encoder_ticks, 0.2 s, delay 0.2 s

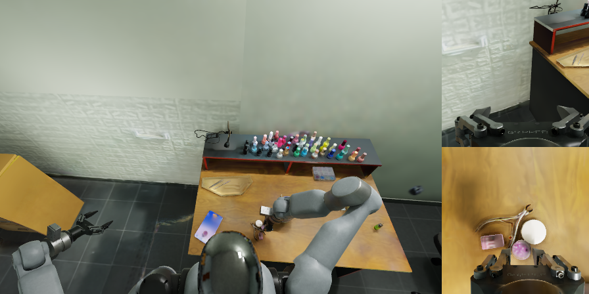R joints 51 53 -132 118 73 -23 -8, 329 -208 19, 4 17 -98, 98 -19 0, 33. L joints 135 -39 -113 -91 -41 24 75, 307 589 284, 73 -39 -57, -47 -88 0, 102. Camera -69 2 1272, 62 2 -78, 0 -100 -3
2632,2646,550,3386,2874,1787,1952,33,3582,1601,766,1011,1586,2319,2903,102

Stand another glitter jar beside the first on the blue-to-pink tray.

2632,2653,547,3384,2876,1793,1952,0,3582,1601,766,1011,1586,2319,2903,102
